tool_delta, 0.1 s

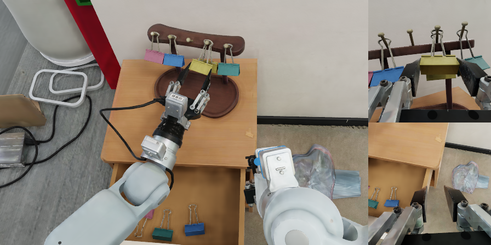R 59 729 274, -8 85 53, 99 0 15, 26. L -56 686 537, 42 -16 89, 91 8 -42, 50. Camera 1285, -12 86 50, 99 13 0

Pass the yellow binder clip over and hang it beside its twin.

R500500500500500500501 L500500499500500500490
